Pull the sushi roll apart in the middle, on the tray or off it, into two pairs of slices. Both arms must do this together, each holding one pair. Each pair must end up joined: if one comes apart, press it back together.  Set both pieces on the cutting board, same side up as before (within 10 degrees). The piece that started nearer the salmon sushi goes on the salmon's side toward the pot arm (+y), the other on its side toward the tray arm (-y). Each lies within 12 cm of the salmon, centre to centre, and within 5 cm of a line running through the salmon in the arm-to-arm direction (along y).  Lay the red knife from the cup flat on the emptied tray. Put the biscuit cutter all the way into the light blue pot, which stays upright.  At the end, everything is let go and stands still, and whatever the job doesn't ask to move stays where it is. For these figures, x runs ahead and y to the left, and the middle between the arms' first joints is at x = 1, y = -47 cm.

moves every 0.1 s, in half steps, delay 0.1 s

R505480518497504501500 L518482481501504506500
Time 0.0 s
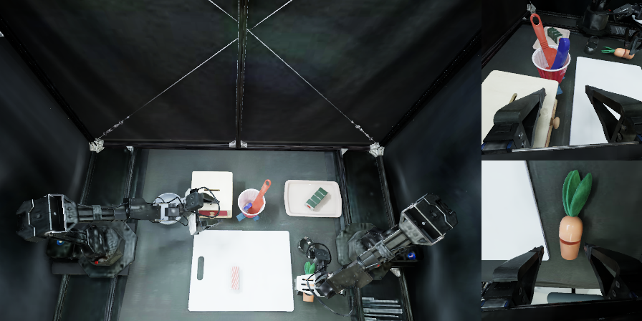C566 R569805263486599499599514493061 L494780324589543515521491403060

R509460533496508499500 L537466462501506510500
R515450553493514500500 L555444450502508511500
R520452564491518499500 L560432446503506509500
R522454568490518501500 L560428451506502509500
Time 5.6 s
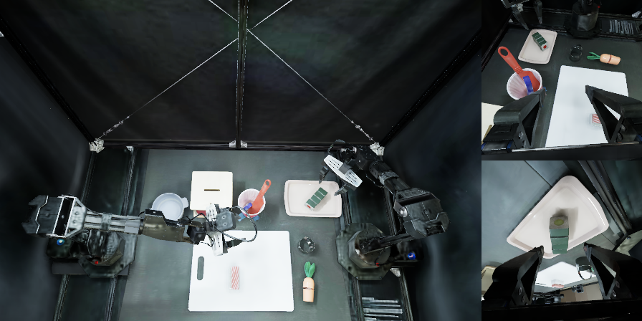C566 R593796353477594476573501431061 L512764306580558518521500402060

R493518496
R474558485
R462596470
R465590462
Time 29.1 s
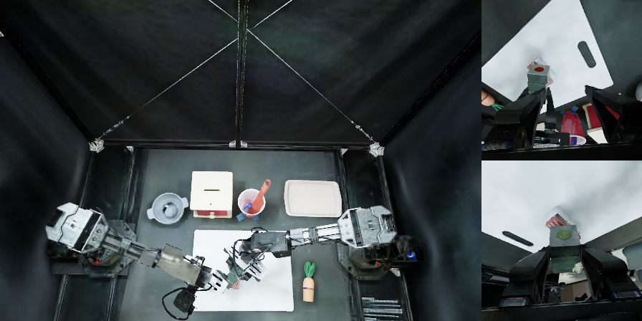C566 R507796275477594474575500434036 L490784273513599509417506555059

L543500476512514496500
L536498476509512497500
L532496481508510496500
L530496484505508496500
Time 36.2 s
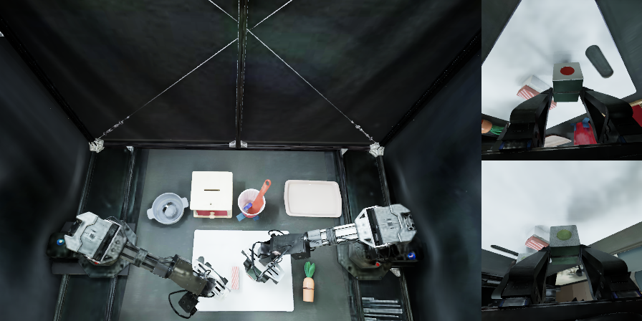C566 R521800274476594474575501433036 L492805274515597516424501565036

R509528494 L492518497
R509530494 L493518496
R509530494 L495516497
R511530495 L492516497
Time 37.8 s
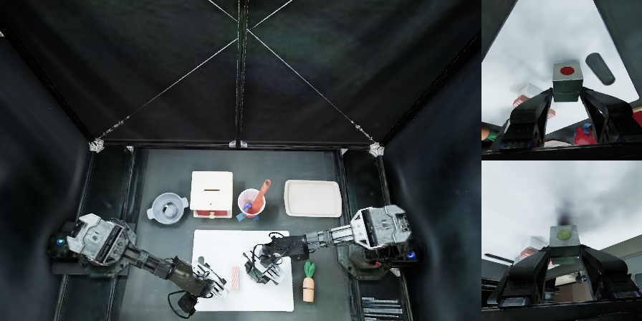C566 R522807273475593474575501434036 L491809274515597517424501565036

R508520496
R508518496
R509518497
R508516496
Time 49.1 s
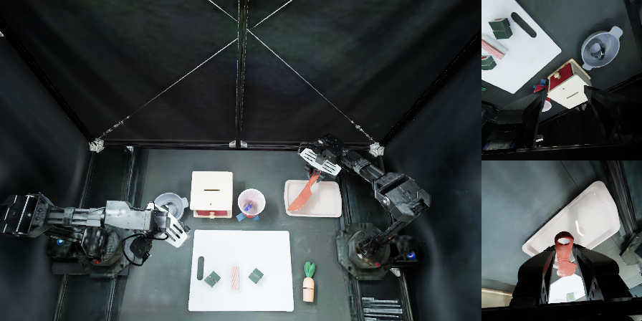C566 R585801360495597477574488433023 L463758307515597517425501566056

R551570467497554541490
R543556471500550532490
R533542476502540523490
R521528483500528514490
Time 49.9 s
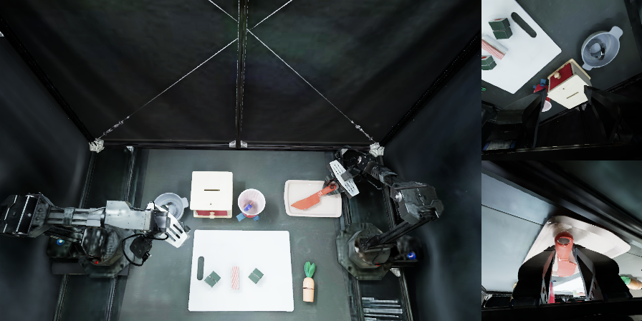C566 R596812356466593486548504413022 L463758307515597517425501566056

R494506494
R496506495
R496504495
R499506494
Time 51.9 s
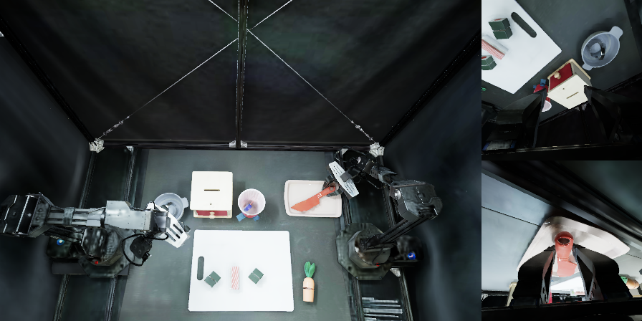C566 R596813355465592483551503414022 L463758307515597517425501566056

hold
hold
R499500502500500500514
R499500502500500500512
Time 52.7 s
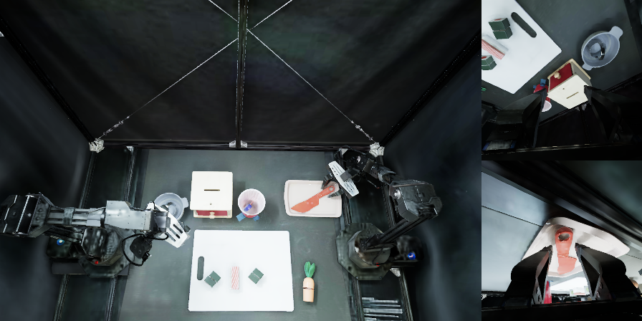C566 R596813355466592483551503414033 L463758307515597517425501566056

R498454499
R498410499
R500378500502500501512
R502370501503500499512
R502414501501502498507
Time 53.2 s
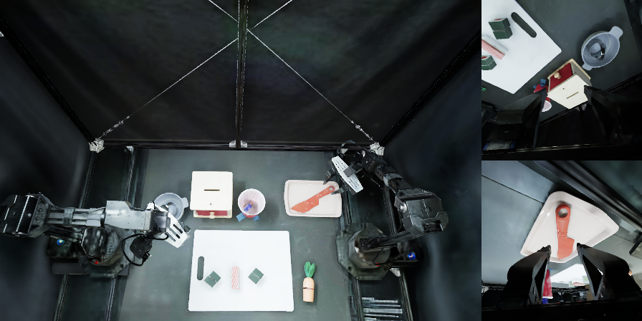C566 R596796355466592482552503414044 L463758307515597517425501566056

R502458501
R501488503
R501492503
R501494506
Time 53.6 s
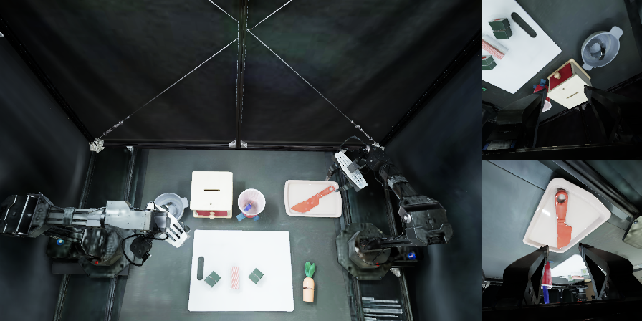C566 R596791354466592482552503414045 L463758307515597517425501566056

R501496503
hold
hold
hold
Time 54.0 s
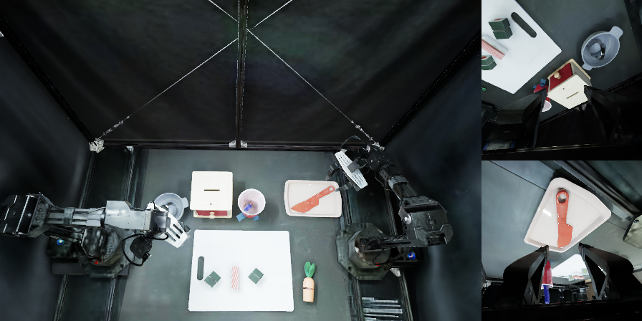C566 R596791355466592483551503414045 L463758307515597517425501566056

hold
hold
hold
hold
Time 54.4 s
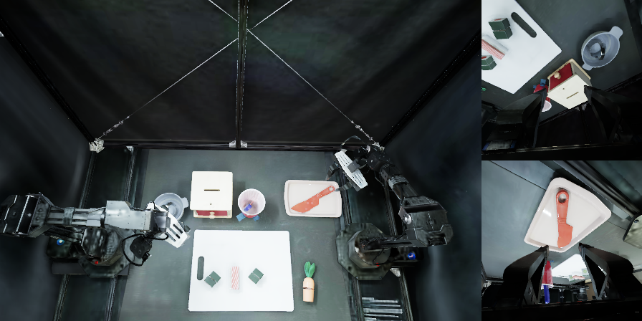C566 R596791355466592483551503414045 L463758307515597517425501566056

hold
hold
hold
hold
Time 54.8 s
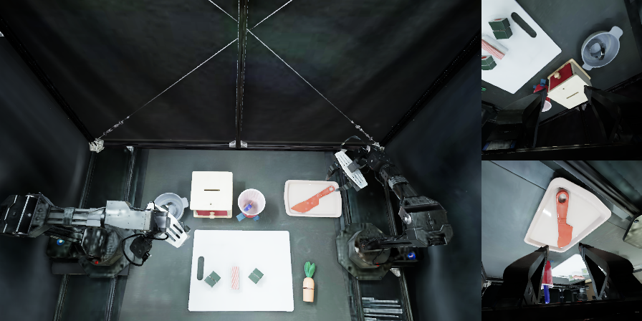C566 R596791355466592483551503414045 L463758307515597517425501566056

hold
hold
hold
hold
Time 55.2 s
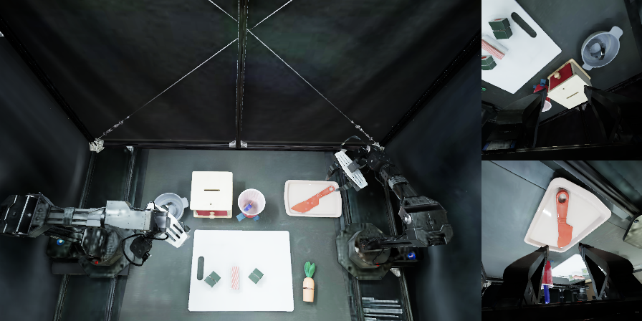C566 R596791355466592483551503414045 L463758307515597517425501566056

done
